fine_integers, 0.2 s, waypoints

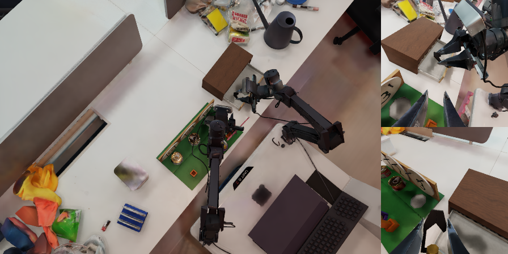R 299 -258 149, 66 53 -53, 60 -80 -5, 32. L 270 -147 197, 21 -85 -49, -87 -39 30, 21. Camera 152 249 1498, 16 -18 -97, -76 -65 0
29931,-25804,14856,-23667,-7482,-12773,3180,27024,-14743,19738,19533,-10308,8588,2094

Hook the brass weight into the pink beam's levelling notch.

29373,-24358,16091,-21422,-9034,-14104,0,26723,-15583,20903,20216,-7621,9286,2102
